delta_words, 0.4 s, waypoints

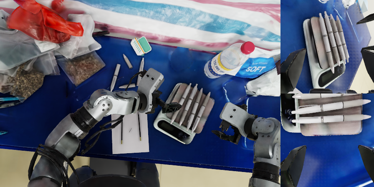R 344 782 54, -39 90 22, 51 1 86, 76. L 178 763 112, 84 52 14, 51 -67 -54, 82. Camera 856, 12 98 17, 99 -12 0

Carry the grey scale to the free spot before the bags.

R right 2 down 2 away 2 ccw 2 tipright 1 close 1 L right 10 down 4 away 3 tipnear 2 ccw 1 tipright 2
